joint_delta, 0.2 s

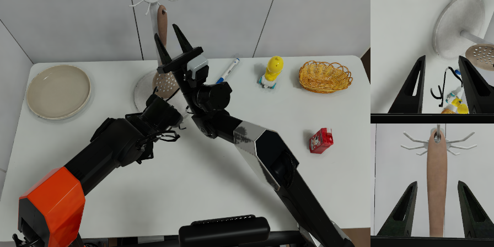R joints 46 145 -113 -73 -8 -7, 455 81 347, 63 42 65, 55 -83 0, 43. L joints -45 104 -98 65 24 -136, 283 150 187, 52 10 -85, 84 10 53, 36. Camera -18 58 854, 44 -2 -90, -3 -100 1

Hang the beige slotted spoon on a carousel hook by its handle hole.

R505405638525488506501 L500500500500500500501
